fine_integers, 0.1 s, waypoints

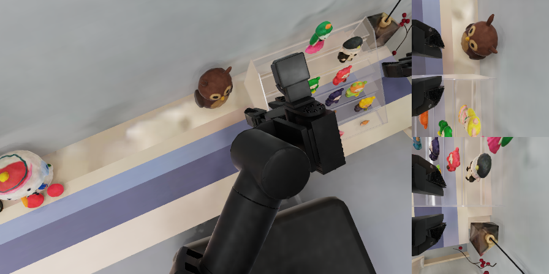R 381 -383 166, 47 2 -88, 4 -100 0, 31. L 380 -55 164, 52 2 -85, 4 -100 1, 30. Camera 205 143 847, 22 -8 -97, -33 -95 0
38127,-38269,16599,-30415,-634,-7618,3093,38032,-5497,16414,-30173,-604,-8522,3035

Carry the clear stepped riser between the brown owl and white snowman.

38606,-38436,16202,-30442,-577,-7378,2992,38223,-6417,16253,-30135,-546,-8615,2966
